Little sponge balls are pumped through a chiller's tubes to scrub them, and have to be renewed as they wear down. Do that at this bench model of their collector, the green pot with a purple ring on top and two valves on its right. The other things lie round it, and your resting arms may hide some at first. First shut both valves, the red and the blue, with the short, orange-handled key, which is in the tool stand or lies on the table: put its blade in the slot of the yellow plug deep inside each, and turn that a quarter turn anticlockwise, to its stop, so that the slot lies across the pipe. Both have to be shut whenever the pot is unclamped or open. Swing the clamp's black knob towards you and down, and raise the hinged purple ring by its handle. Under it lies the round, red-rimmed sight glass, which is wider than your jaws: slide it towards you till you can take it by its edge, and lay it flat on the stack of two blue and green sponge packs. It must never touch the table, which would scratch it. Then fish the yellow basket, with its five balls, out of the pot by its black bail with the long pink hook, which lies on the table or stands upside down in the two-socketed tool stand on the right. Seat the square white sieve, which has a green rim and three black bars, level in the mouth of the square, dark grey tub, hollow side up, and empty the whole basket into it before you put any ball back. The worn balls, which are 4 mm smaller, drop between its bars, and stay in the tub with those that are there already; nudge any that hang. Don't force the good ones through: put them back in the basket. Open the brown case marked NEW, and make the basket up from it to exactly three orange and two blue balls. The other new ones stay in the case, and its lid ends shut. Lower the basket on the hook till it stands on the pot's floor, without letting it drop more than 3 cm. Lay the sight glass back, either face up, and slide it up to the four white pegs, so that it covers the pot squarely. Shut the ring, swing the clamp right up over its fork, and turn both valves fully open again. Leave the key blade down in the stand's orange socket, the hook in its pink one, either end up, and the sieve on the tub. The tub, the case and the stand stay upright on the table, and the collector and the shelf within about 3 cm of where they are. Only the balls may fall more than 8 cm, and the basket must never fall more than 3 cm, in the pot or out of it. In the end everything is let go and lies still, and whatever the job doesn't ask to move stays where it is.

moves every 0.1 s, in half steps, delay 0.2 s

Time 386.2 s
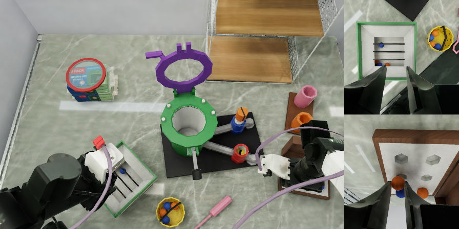C565 R585706290501600496521504598020 L456665285551571548569499427031

R417434487515518517500
R404472470509522517500
R402488466507528520500
R402494468509532519500
